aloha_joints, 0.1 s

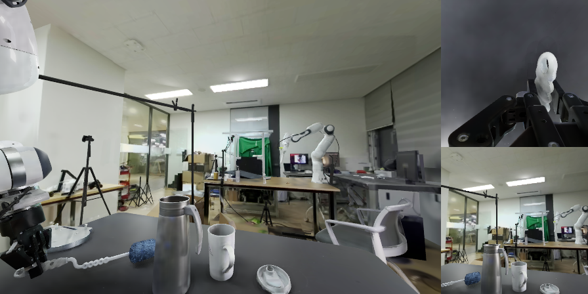R joints 37 31 8 -127 -47 150 129, 385 346 45, 21 -21 -95, 68 73 -1, 21. Camera 190 -279 344, 91 42 8, 42 -91 1
[0.643, 0.545, 0.144, -2.222, -0.816, 2.618, 2.244, 0.23]

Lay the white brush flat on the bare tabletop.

[0.661, 0.611, 0.126, -2.161, -0.819, 2.620, 2.284, 0.00]
